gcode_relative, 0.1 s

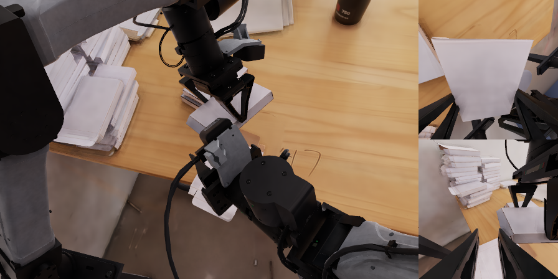R 227 89 120, 55 78 -32, 82 -58 0, 34. L 326 73 116, -26 -34 -90, -51 -75 43, 86. Camera 40 -10 558, 43 19 -88, 23 -97 -10

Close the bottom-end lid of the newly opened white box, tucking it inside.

T1 G91 G1 X0.0 Y0.0 Z0.0 A0.0 B0.0 C0.0 S33.5
T2 G91 G1 X0.0 Y0.0 Z0.0 A0.0 B0.0 C0.0 S83.3
